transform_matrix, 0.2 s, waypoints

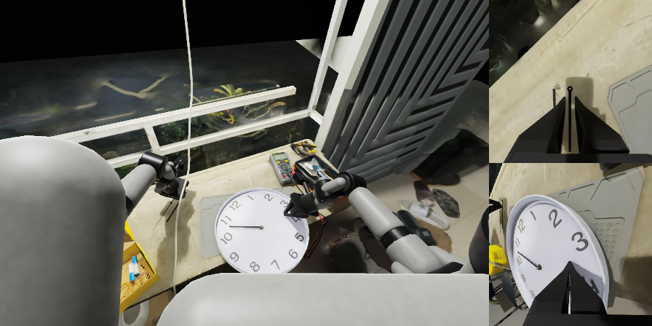R 458 -97 32, 15 54 -83, 19 -84 -52, 0. L 539 276 17, 27 -16 -95, -31 -95 7, 15. Base. Camera 66 61 684, 69 -2 -72, 0 -100 2
right matrix: 0.971 0.186 0.154 0.458 0.074 -0.836 0.543 -0.097 0.229 -0.516 -0.825 0.032; gripper: 0.000
left matrix: 0.911 -0.308 0.273 0.539 -0.273 -0.949 -0.157 0.276 0.308 0.069 -0.949 0.017; gripper: 0.015
base: 0.000 0.000 0.000

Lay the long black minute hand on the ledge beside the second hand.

right matrix: 0.971 0.179 0.160 0.458 0.070 -0.847 0.527 -0.101 0.230 -0.501 -0.834 0.029
left matrix: 0.911 -0.310 0.272 0.540 -0.276 -0.948 -0.158 0.276 0.307 0.069 -0.949 0.017; gripper: 0.017
